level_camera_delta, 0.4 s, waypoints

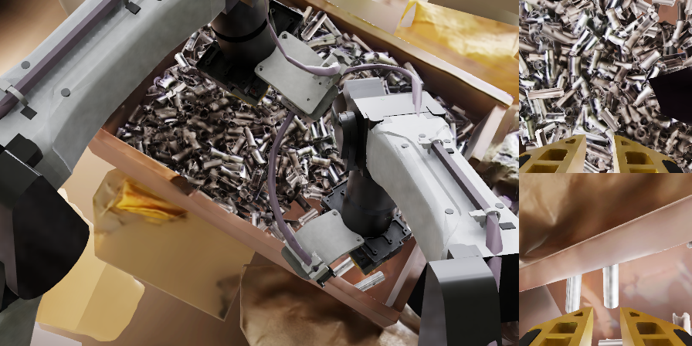R 119 684 169, -1 97 -25, -58 20 79, 17. L 5 549 334, 18 98 7, -58 16 -80, 17. Camera 702, 0 93 37, 100 0 0

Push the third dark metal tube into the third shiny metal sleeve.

R549417437524531498501 L505501497500500500499
